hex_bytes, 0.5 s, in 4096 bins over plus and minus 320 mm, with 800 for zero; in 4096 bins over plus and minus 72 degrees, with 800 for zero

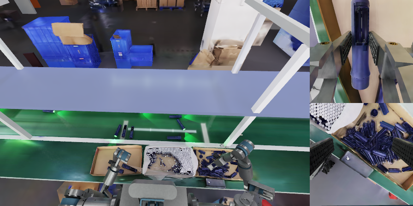R 411 1084 375, -5 98 21, 83 -7 56, 92. L -363 1268 391, -27 96 -2, 24 9 97, 28. Camera 1302, -1 74 67, 100 1 0

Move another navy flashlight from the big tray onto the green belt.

80080080080080080002085885E6647BC8098DAFFF
